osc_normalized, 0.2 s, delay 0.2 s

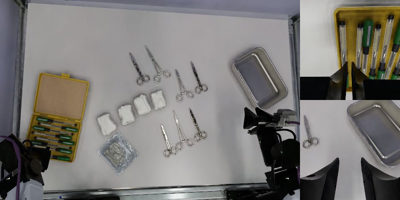R 342 -260 137, 94 0 -35, 0 -100 0, 37. L 191 468 37, 9 30 -95, 98 -20 3, 5. Camera 303 199 850, 10 -13 -99, -1 -99 13

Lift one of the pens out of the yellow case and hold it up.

[0.000, 0.000, 0.000, 0.000, 0.000, 0.000, 0.15, 0.004, -0.001, 0.007, -0.002, -0.003, 0.000, 0.90]
